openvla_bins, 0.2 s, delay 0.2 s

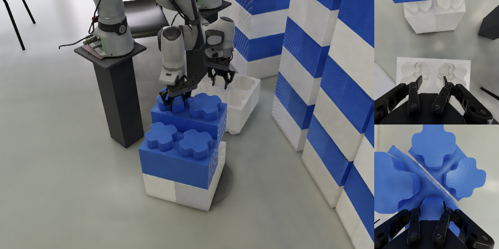R -43 -77 1524, 3 73 68, -90 31 -29, 55. L 169 -201 1850, -5 82 57, -90 -29 33, 63. Camera 1353, -4 -74 -67

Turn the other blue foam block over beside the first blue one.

128 128 128 128 128 128 42 128 128 128 129 128 128 184
